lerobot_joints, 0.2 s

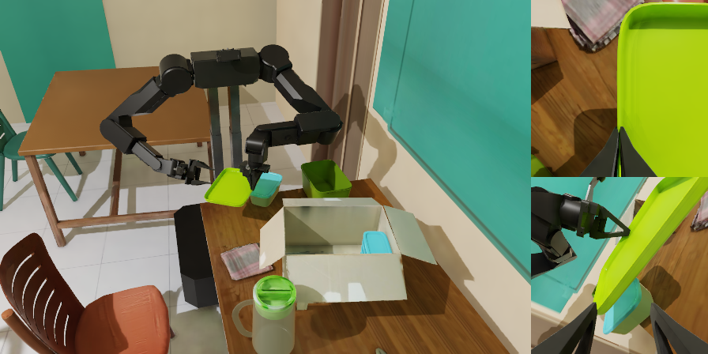R joints 13 48 37 -108 -81 26 -2, 250 -120 152, 56 83 -1, 46 -32 -83, 51. L joints 62 -22 -88 110 62 55 -74, 395 21 173, 23 -16 -96, -54 -84 1, 2. Camera 1658 -246 1105, -80 20 -57, 24 97 0
{"right_j1.pos": 12.9, "right_j2.pos": 48.3, "right_j3.pos": 37.5, "right_j4.pos": -108.1, "right_j5.pos": -80.8, "right_j6.pos": 25.9, "right_j7.pos": -2.3, "right_grip.pos": 51, "left_j1.pos": 61.6, "left_j2.pos": -22.1, "left_j3.pos": -88.0, "left_j4.pos": 110.3, "left_j5.pos": 62.0, "left_j6.pos": 55.0, "left_j7.pos": -74.4, "left_grip.pos": 2}

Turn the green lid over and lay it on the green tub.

{"right_j1.pos": 9.5, "right_j2.pos": 51.0, "right_j3.pos": 39.1, "right_j4.pos": -106.1, "right_j5.pos": -105.8, "right_j6.pos": 27.0, "right_j7.pos": 8.1, "right_grip.pos": 52, "left_j1.pos": 62.1, "left_j2.pos": -22.7, "left_j3.pos": -88.4, "left_j4.pos": 110.8, "left_j5.pos": 61.7, "left_j6.pos": 54.8, "left_j7.pos": -74.2, "left_grip.pos": 0}
